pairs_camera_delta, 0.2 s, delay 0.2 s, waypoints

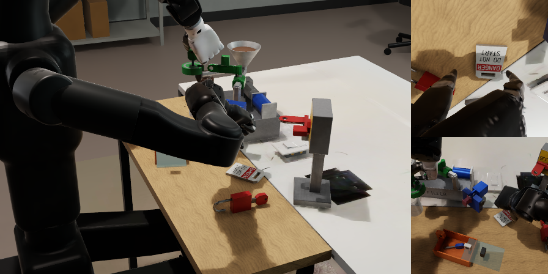R 76 43 1380, 22 93 30, 48 -37 79, 74, tips 16 72 173, 16 158 188, 6 91 124, -9 97 116, -31 110 118. L -37 -243 1552, -30 1 95, 69 70 20, 32, tips -12 94 163, -12 149 170, -3 111 116, 11 112 111, 34 113 109. Camera 768, 0 -88 -48

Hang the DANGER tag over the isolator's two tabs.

R: position x=+3 y=+8 z=+18 rotation rx=-0.5 ry=+1.1 rz=+0.1 grip=+5 thumb thumb_x=+0 thumb_y=+0 thumb_z=+0 index index_x=+0 index_y=-1 index_z=+0 | L: position x=+0 y=+0 z=+1 rotation rx=+0.0 ry=-0.1 rz=-0.4 grip=-32 index index_x=+0 index_y=+0 index_z=+0
